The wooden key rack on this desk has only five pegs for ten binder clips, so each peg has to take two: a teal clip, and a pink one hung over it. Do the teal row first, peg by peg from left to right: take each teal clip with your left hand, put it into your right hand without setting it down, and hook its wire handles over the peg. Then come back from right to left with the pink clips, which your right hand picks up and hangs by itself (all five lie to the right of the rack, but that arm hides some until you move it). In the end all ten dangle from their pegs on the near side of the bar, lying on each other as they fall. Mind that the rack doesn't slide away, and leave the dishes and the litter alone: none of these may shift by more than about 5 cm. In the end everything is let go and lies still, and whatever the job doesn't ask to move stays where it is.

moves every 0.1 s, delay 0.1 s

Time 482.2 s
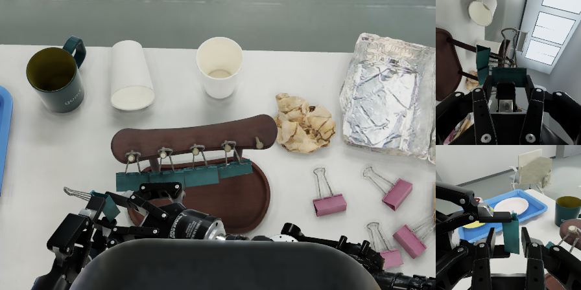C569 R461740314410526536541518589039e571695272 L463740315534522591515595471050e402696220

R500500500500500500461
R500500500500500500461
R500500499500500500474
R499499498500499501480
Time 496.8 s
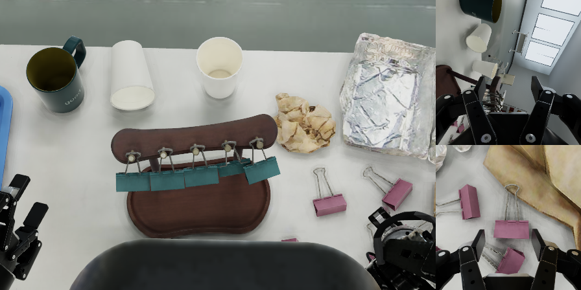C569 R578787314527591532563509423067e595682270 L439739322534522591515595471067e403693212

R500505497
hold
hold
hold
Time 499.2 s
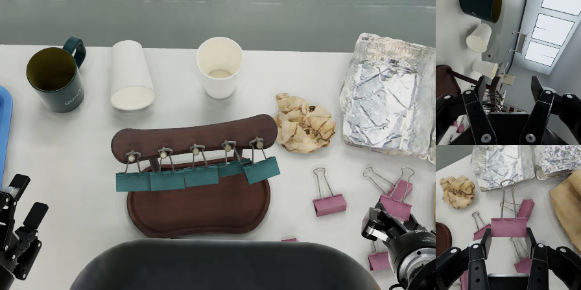C569 R566765322495573568594527478050e605670269 L439739322534522591515595471067e403693212

R467472513511486498490
R463472512511486497490
R457470510511486496490
R453470508511486495490
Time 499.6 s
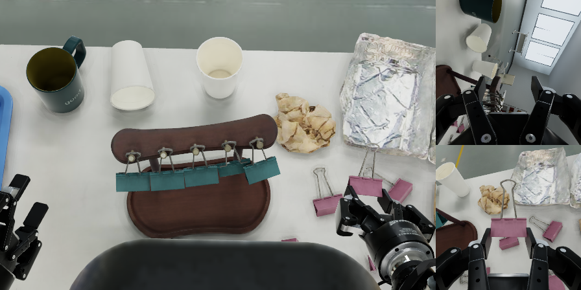C569 R551754327484562577597522502050e602667275 L439739322534522591515595471067e403693212

R457475506508486497490
R475485504505494497490
R479487504503496496490e422463559
R477484508505495497490e437473542
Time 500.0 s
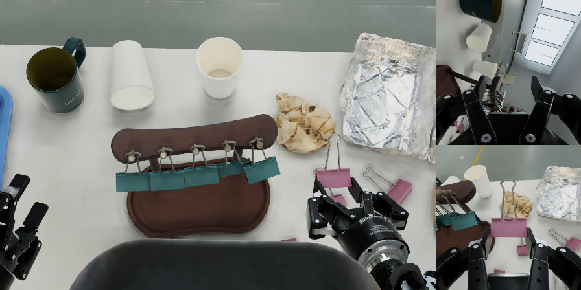C569 R544750326481560577598516511050e592662286 L439739322534522591515595471067e403693212

R474484509505493500490
R496498501
hold
hold
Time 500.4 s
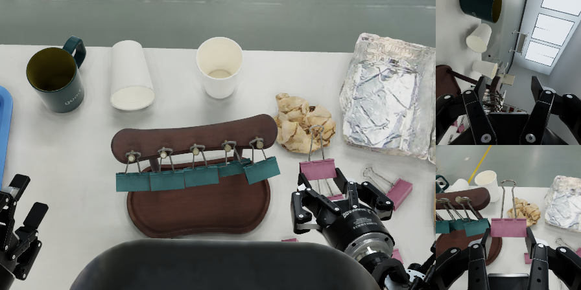C569 R537746328476557578597516518050e580657294 L439739322534522591515595471067e403693212

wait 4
R497499500500495500490
R494498500500490500490
R497497502501490500490
R500498502501495500490e516499493
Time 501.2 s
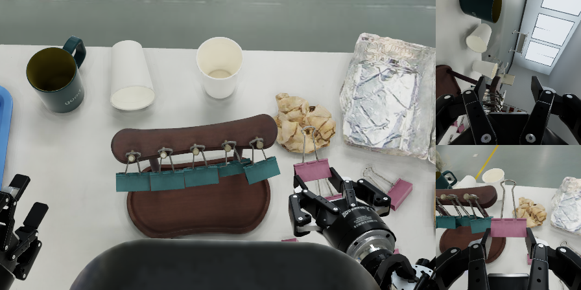C569 R535745328467557575594516529050e582656293 L439739322534522591515595471067e403693212

R502499502e512502494
R505502500
R502501500
hold
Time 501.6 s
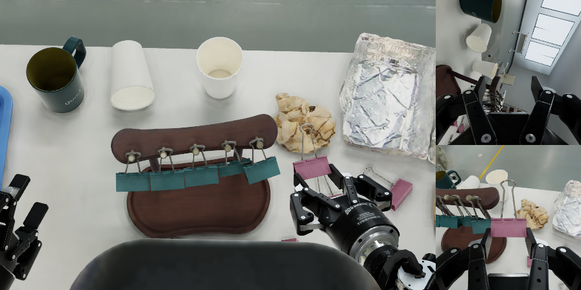C569 R535745329466557575594516530050e586656291 L439739322534522591515595471067e403693212

hold
Re513505493
Re524511485
R506502499e528513480
R504502500e528515477
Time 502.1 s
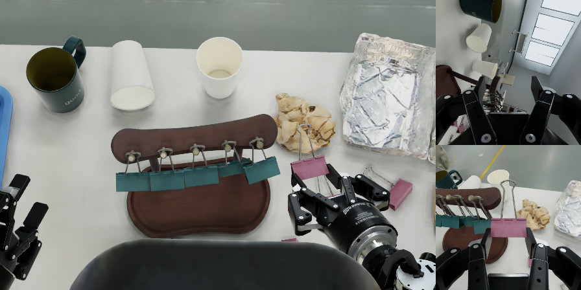C569 R534745329466557575594517530050e591659288 L439739322534522591515595471067e403693212

R503500501e529517474
R506499502e529519470
R507499502e528520466
R507500503e526522464
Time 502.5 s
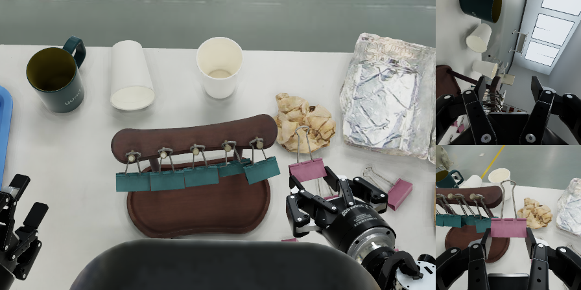C569 R533745328465557575594518530050e599665279 L439739322534522591515595471067e403693212

R508500503e523523462
R510500504e520523460
R509499504e517525458
R509499504e514527454
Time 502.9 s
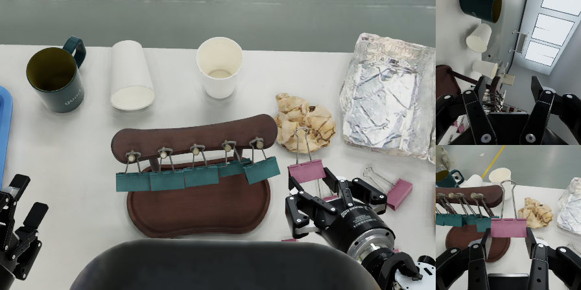C569 R533745328465556575593518531050e604672269 L439739322534522591515595471067e403693212

R509500503e511530451
R510501502e507531449
R510501502e502532448
R512502502500502497490e498532447
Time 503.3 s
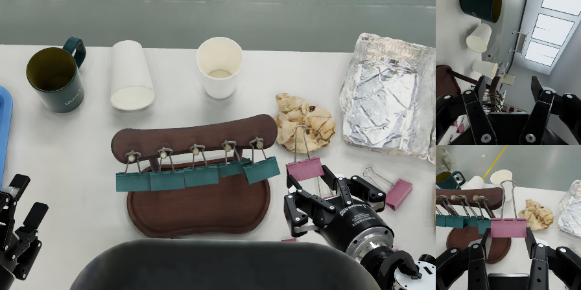C569 R532744328463556575593518532050e605679259 L439739322534522591515595471067e403693212

R515503502500502497490e494531447
R518504502499503497490e490530447
R521506502499504496490e486529447
R519505502499503496490e480530447
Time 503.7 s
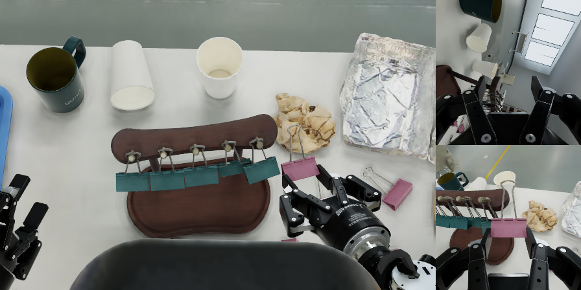C569 R531744329463555575593518533050e602687247 L439739322534522591515595471067e403693212

R517505501499503497490e474530447
R516506500498503497490e469530448
R515507499498504498490e465528452
R515507499498504498490e463525456
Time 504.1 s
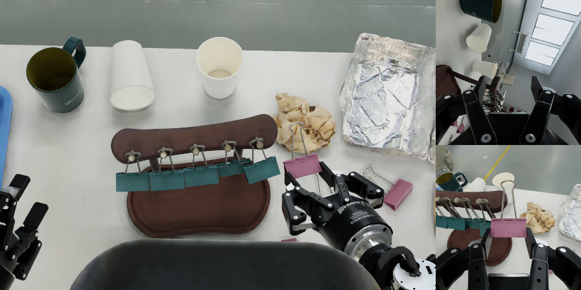C569 R531743329463554576593517533050e595695236 L439739322534522591515595471067e403693212

R515508498497503498490e461522461
R519511497496504497490e461518465
R523513496496505496490
R526516495495506497490
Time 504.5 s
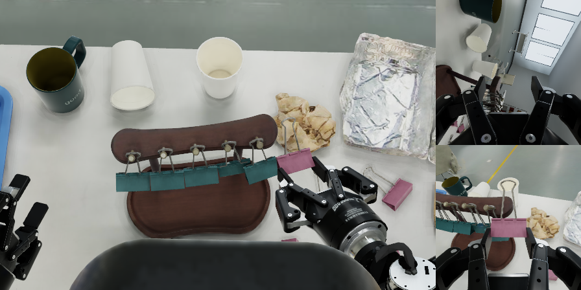C569 R528741330460552576592518536050e586701228 L439739322534522591515595471067e403693212

R530516496495506495490
R531516496494506495490
R524509500496505497490
R519504503499504498490
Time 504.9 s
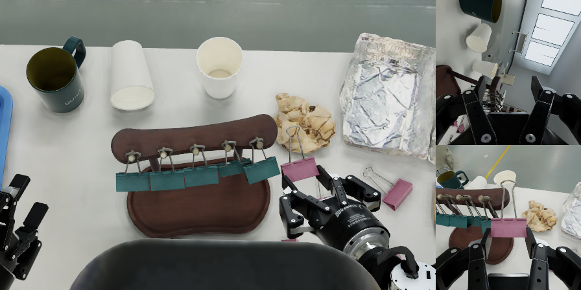C569 R532744328463556575593517532050e583701226 L439739322534522591515595471067e403693212

R513503502499503498490
R508502501
R505500502
R504500501
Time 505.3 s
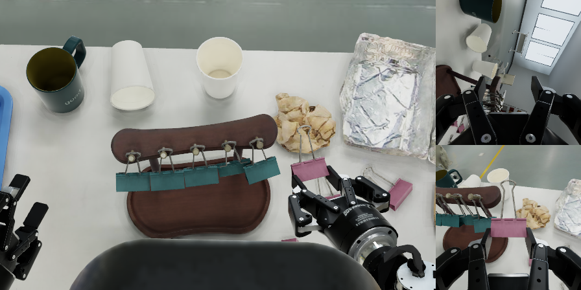C569 R534745329466557575594517530050e582702225 L439739322534522591515595471067e403693212

R502500500
hold
hold
hold
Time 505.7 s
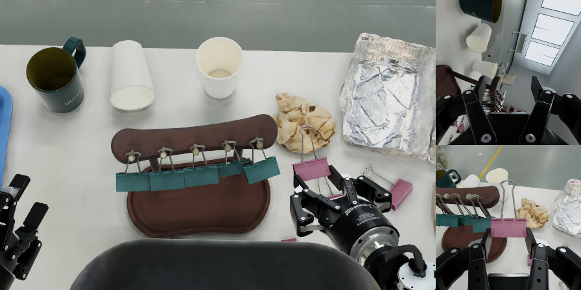C569 R535745329466557575594516530050e581702224 L439739322534522591515595471067e403693212

R493496499502502498490
R486492497504503496490
R476489495504502498490
R477489496503502499490e492504503
R479490497502502499490e496503507
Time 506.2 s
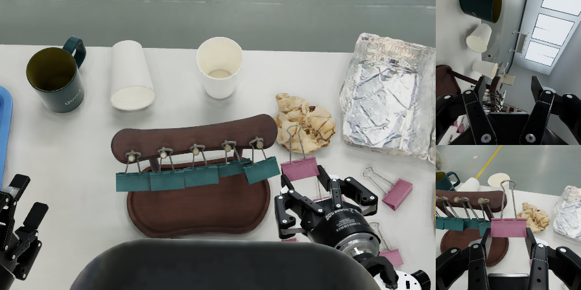C569 R528742327472555579596510527050e577703224 L439739322534522591515595471067e403693212

R487492500
R488496502502501499490
R489499504502501498490
R489500504502501499490e497502510
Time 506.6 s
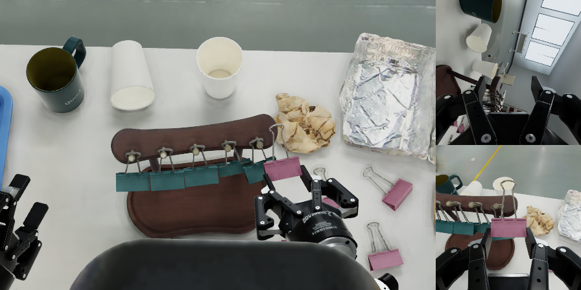C569 R523740328475554581597507525050e575704226 L439739322534522591515595471067e403693212

R491500504e500501510
R494500503501500499490
R494500503501501499490
R493500503502501499490
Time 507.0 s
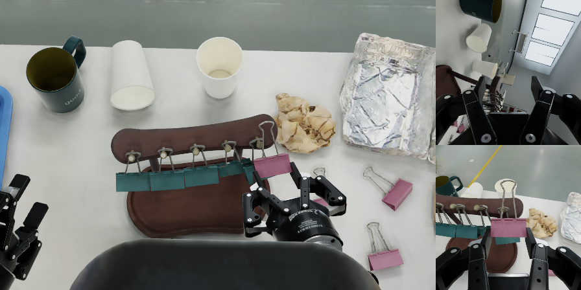C569 R520740329477553582597505524050e574705228 L439739322534522591515595471067e403693212

R493500503
R495500502
R497499501
hold
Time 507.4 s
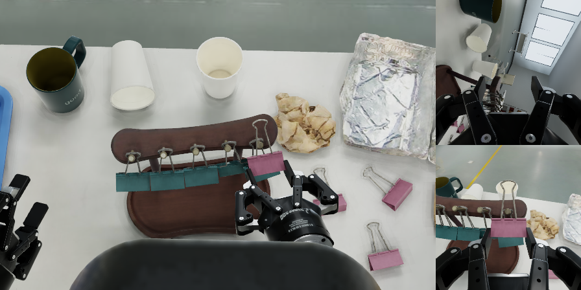C569 R518741329478552582597504524050e572706229 L439739322534522591515595471067e403693212

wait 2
R499503502500500499490
R498507503501500498490
R498509504
R499509504
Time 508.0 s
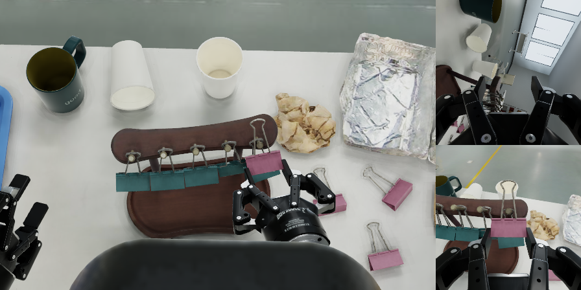C569 R518743330479552583597502524050e571706230 L439739322534522591515595471067e403693212

R499509502
R500510501
R500511497
R501509494
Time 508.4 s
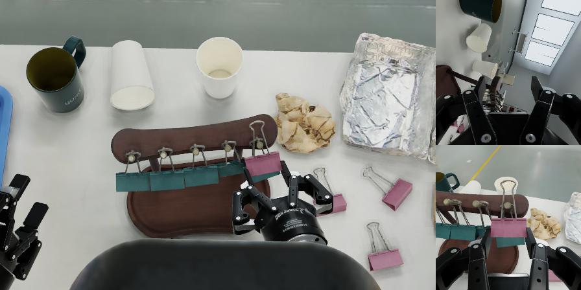C569 R518747331479551583597502523050e571706230 L439739322534522591515595471067e403693212

R502509493
R502507495
R502506495
R501505495
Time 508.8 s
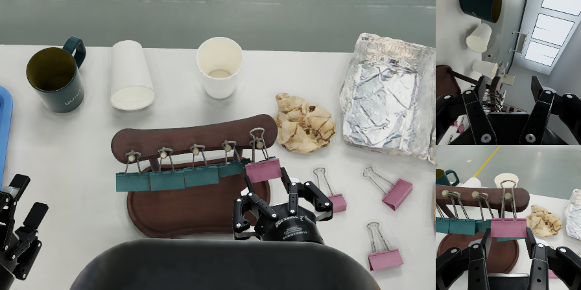C569 R518749329478551583597503524050e571706229 L439739322534522591515595471067e403693212

R502507495
R502506495
R502506494
R501504496
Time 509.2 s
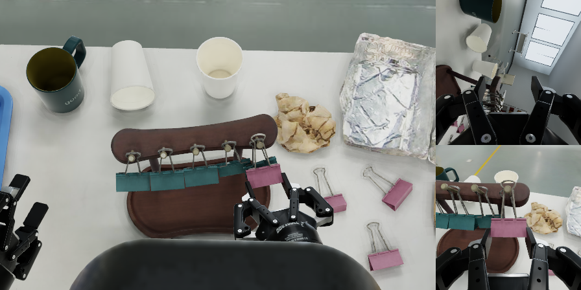C569 R518751327479551583597503523050e572706228 L439739322534522591515595471067e403693212

R501503498
R501502499
hold
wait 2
R500501499499500500519
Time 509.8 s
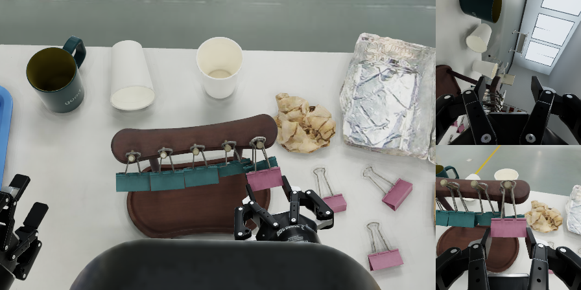C569 R519751327478551583597502524050e572706228 L439739322534522591515595471067e403693212

R500500499500500500519
R500499500500500500516
hold
hold
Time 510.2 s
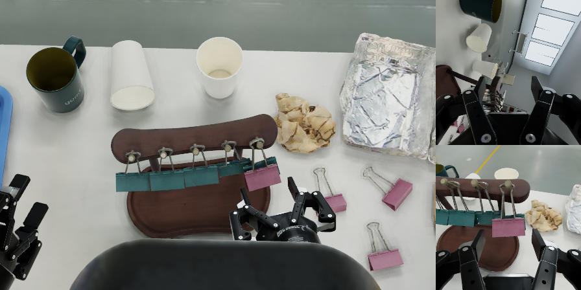C569 R519751327478552583597502524067e573705227 L439739322534522591515595471067e403693212

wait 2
R509500493496501499500
R519499485492501498500
R526508491492500497500
R530518500493500497500
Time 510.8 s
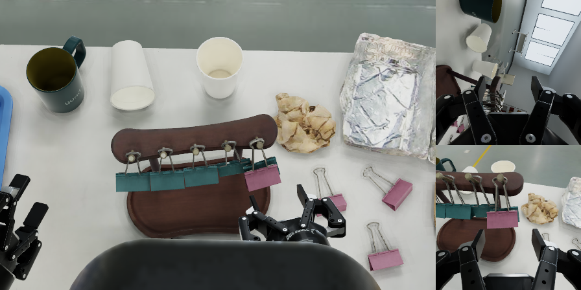C569 R525752323480559578597503523067e575704226 L439739322534522591515595471067e403693212

R528519503494501497500
R525521505495500497500
R524524507495500498500
R524522508496500497500
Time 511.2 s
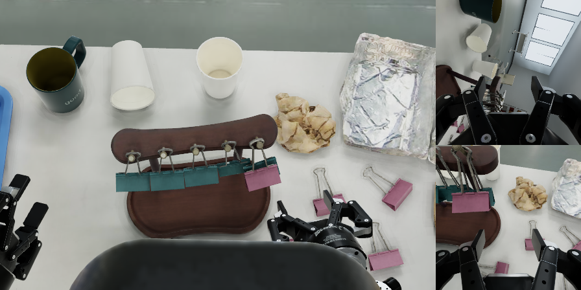C569 R535762325482566573598502522067e580703228 L439739322534522591515595471067e403693212

R521523508496500497500
R520525509495501498500
R518523509495501498500e507498518
R511513506e507497514
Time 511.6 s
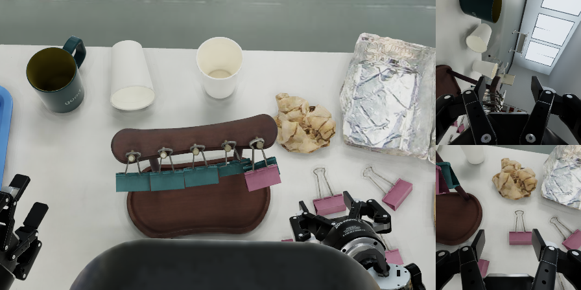C569 R543772327484572567598502521067e582703233 L439739322534522591515595471067e403693212

R508511505499499498500
R506514503498500499500
R505514502497500499500
R502511502
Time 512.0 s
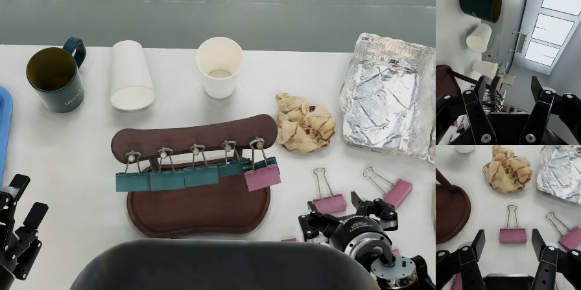C569 R547777328486574565598500521067e583703237 L439739322534522591515595471067e403693212

R501509502498500500500
R500507501
R499506501499500500500
R500506501
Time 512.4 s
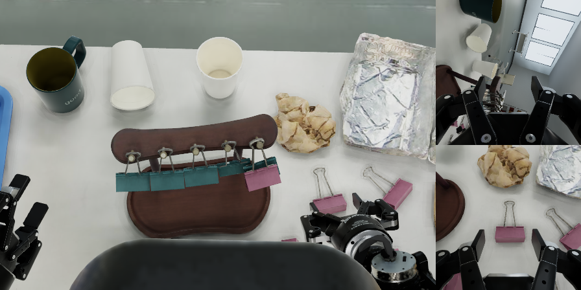C569 R548780329486576564598500521067e582703239 L439739322534522591515595471067e403693212

R500506501499500499500
R500506501
R499503501
Re503499504
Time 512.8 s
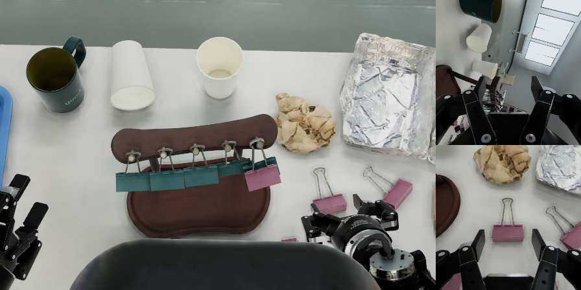C569 R548782329487577563598499521067e582703240 L439739322534522591515595471067e403693212

R498500500e503498504
R501499502
hold
hold
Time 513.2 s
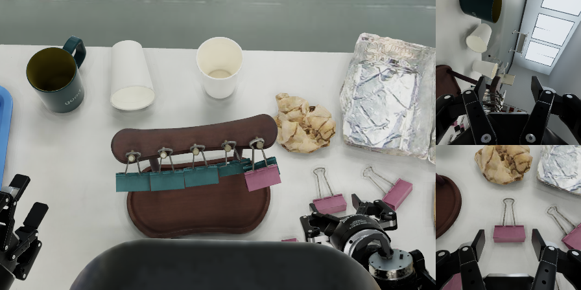C569 R548782329487577563598500521067e582703241 L439739322534522591515595471067e403693212

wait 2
R500505500
R500508500499499500500
R499508500
R499503501
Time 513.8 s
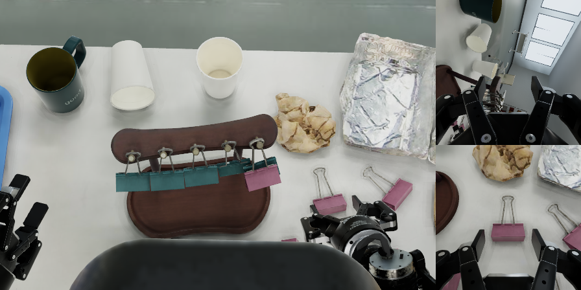C569 R548785329487577562598500522067e582703242 L439739322534522591515595471067e403693212

R498503500
R498505500
R498506500
R498506500
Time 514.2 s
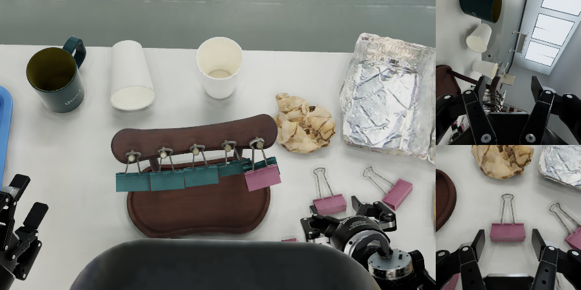C569 R548787329487577562598500522067e581703243 L439739322534522591515595471067e403693212

R498503500
R498501500
hold
hold
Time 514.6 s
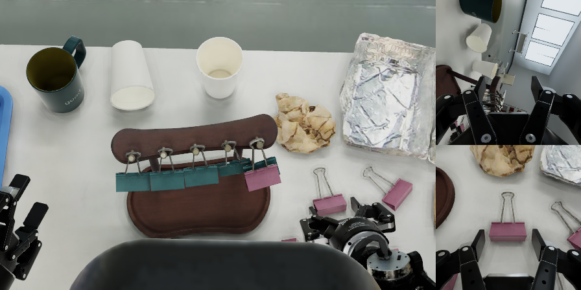C569 R548788329487577562598500521067e580703243 L439739322534522591515595471067e403693212

R498500500500500501460
R499500500500500501460
R500500500500500500460
R500500500500500500460
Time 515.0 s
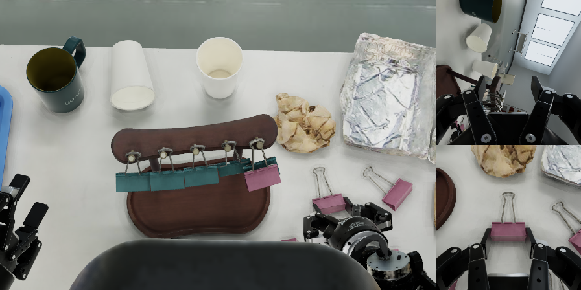C569 R548788329486577562598500522050e580703243 L439739322534522591515595471067e403693212

R500500500500500500460
R500500500500500500460
R500490500
R500479500
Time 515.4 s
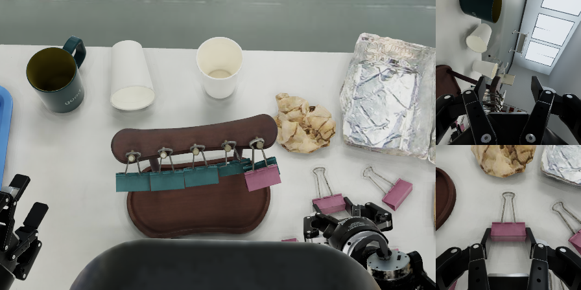C569 R547786329486577562598500522050e582703242 L439739322534522591515595471067e403693212

R502471497504497500490
R502469493508494501490
R502462484510494500490
R499454478510493499490
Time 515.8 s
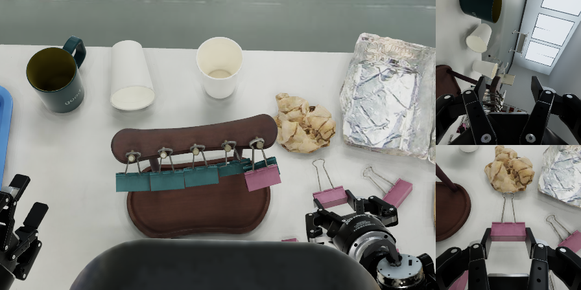C569 R546772327481570569596498528050e588700236 L439739322534522591515595471067e403693212

R493451477509493499490
R490451478508494498490
R480453482508494498490
R474454486508494498490
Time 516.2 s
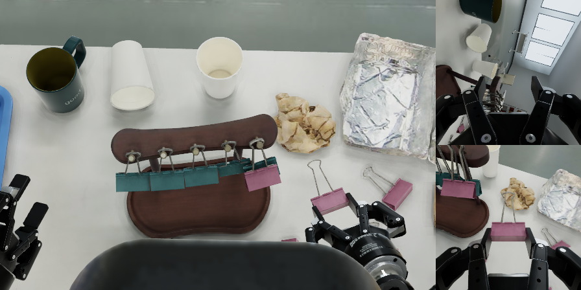C569 R541751319476561575593491536050e594696227 L439739322534522591515595471067e403693212

R465459493509495498490
R458464500509495497490
R458474507507495498490
R463482512507496499490
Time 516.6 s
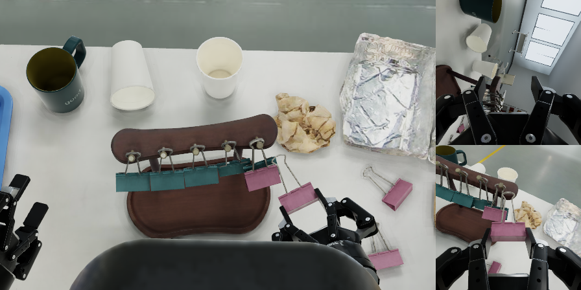C569 R525737318473554580589482542050e590698227 L439739322534522591515595471067e403693212

R469488512506497499490e472515507
R477492509504498499490e476512501
R482499508503499499490
R484503509503498498490
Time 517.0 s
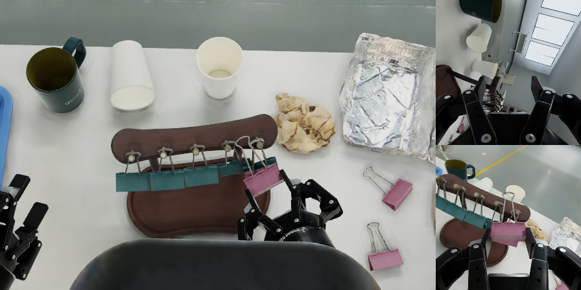C569 R516735323472550582587476544050e582703231 L439739322534522591515595471067e403693212

R487502509503498498490
R489501508503498498490
R491501507503499499490
R493500506502499499490
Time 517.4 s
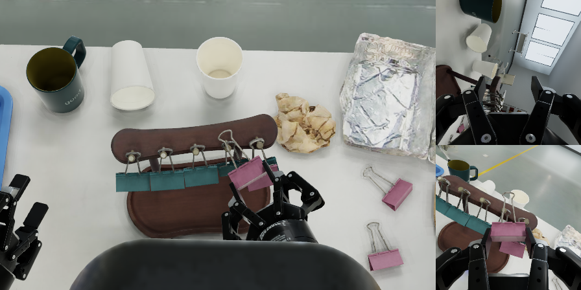C569 R511736326471547583585472545050e579704235 L439739322534522591515595471067e403693212

R494501504502499499490
R494501504e493502499
R495501504501499499490e492503499
R494501503501499499490
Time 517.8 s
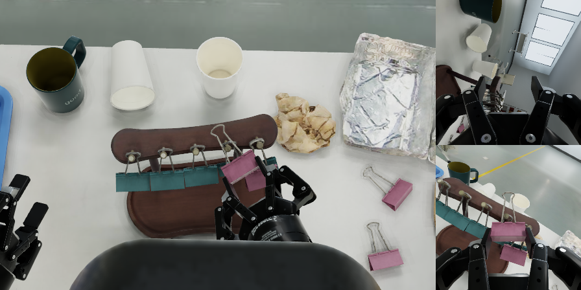C569 R509736328471546584584469546050e577705236 L439739322534522591515595471067e403693212

R496501502
R498500501
hold
hold
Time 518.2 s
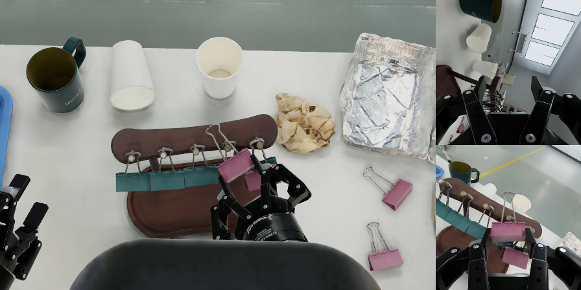C569 R508737328471546584583469546050e575705236 L439739322534522591515595471067e403693212

hold
R500503502
R501507504
R501509504
R501508504
R502508502
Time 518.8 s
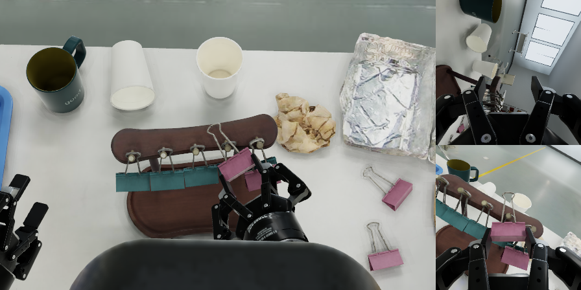C569 R509740330471545584583468546050e575705237 L439739322534522591515595471067e403693212

R503508501
R506508496
R507507493
R507507493
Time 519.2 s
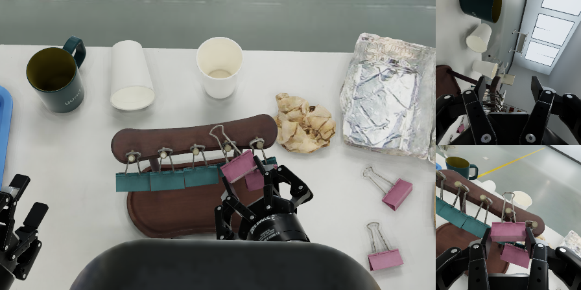C569 R510743329471545584583469546050e576705236 L439739322534522591515595471067e403693212

R504504496
R504503496
R504503495
R505503495
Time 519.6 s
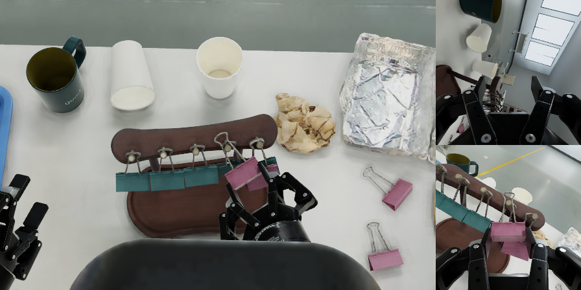C569 R512744327471545584583469546050e578705234 L439739322534522591515595471067e403693212

R505503495
R505503495
R503502497
R501501499
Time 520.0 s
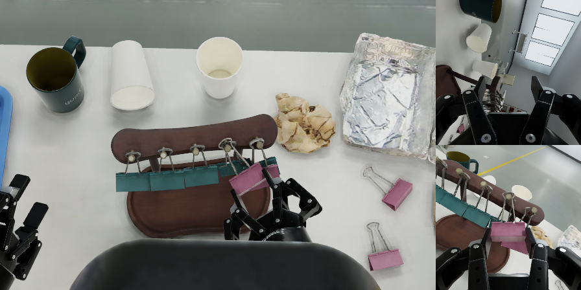C569 R513745325471545584583469546050e579704233 L439739322534522591515595471067e403693212

hold
hold
R501500499500500499519
R501500499500500499519
R500500499500500500516
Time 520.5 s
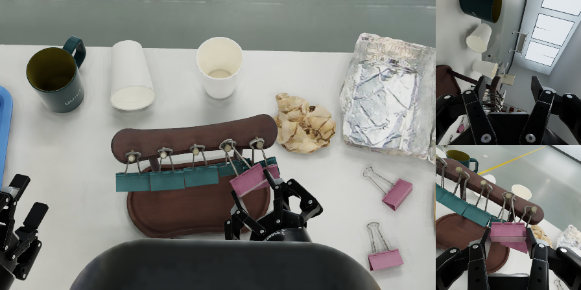C569 R513745325471545584583468546064e579704233 L439739322534522591515595471067e403693212

hold
hold
hold
hold
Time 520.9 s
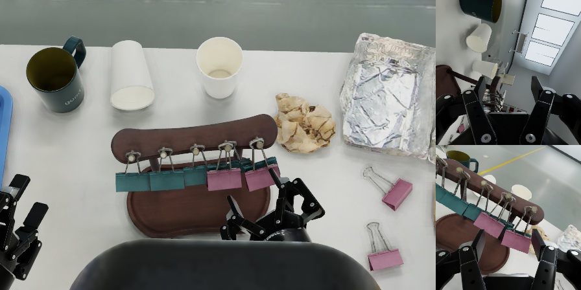C569 R513745325471545584583468546067e580704233 L439739322534522591515595471067e403693212

R512501494496497499500
R523500489491495498500
R534505495492496497500
R535510501494496497500
